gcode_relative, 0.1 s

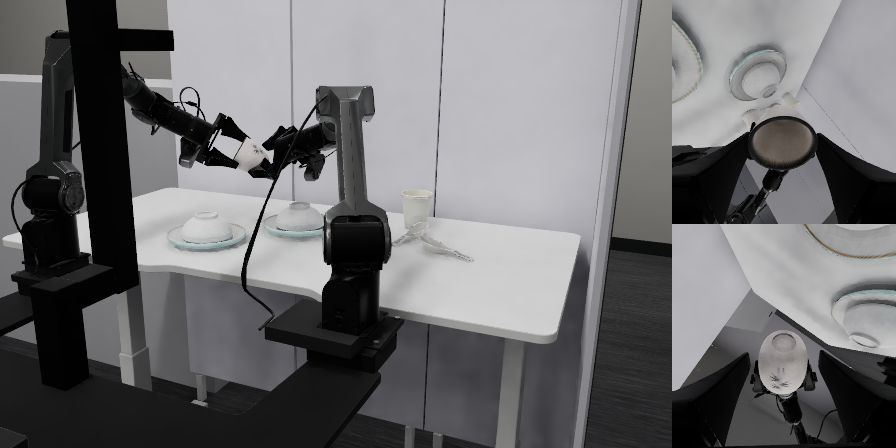R 435 118 172, 17 91 -37, -82 -8 -57, 84. L 422 173 189, 44 -77 -46, 80 10 59, 75. Camera -818 -645 426, 88 40 -27, 42 -91 1

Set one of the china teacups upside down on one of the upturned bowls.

T1 G91 G1 X0.6 Y-0.2 Z-0.1 A-0.1 B-0.2 C0.2 S45.9
T2 G91 G1 X0.0 Y0.0 Z0.0 A0.0 B0.0 C0.0 S57.5
